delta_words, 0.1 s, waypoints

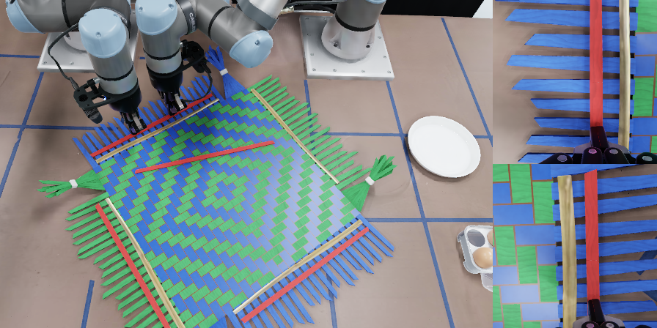R -229 781 536, 0 100 -1, -58 1 81, 0. L -143 780 599, 0 100 1, 58 1 -82, 1. Camera 802, 5 87 50, 100 -6 0

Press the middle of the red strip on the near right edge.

R right 2 down 2 away 1 open 1 L right 3 down 3 away 2 tipaway 0 close 1
